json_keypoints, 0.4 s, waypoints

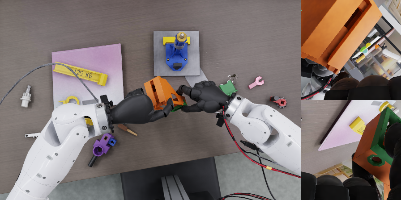R 403 -55 188, -19 94 -28, -97 -13 21, 29, tips 9 -122 196, 12 -165 192, -3 -123 118, 10 -123 107, 23 -120 99. L 412 32 280, 12 -51 -85, 21 -82 53, 69, tips -46 101 200, -39 184 201, -27 122 116, -12 121 111, 6 120 104. Camera 347 50 1167, 8 -1 -100, -16 -99 0
{"right": {"points": [425.5, -167.4, 222.5, 426.1, -51.4, 183.3, 379.1, -57.9, 193.5], "thumb": [9.3, -121.8, 195.9], "index": [12.1, -164.9, 192.1], "middle": [-2.5, -122.6, 118.2], "ring": [10.1, -123.0, 107.3], "little": [23.5, -120.3, 99.0]}, "left": {"points": [396.9, 93.2, 382.0, 420.8, -4.8, 303.4, 402.4, 68.1, 256.7], "thumb": [-46.1, 100.9, 200.3], "index": [-38.9, 183.6, 200.9], "middle": [-27.4, 122.3, 116.5], "ring": [-11.8, 120.6, 111.4], "little": [6.1, 119.5, 103.6]}}

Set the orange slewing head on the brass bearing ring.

{"right": {"points": [425.5, -167.4, 222.8, 412.3, -53.3, 186.5, 393.0, -56.0, 190.7], "thumb": [8.9, -121.6, 196.1], "index": [11.8, -165.5, 192.3], "little": [23.5, -120.3, 99.1]}, "left": {"points": [410.1, 79.9, 364.3, 434.2, -17.7, 285.5, 415.9, 54.5, 239.2]}}
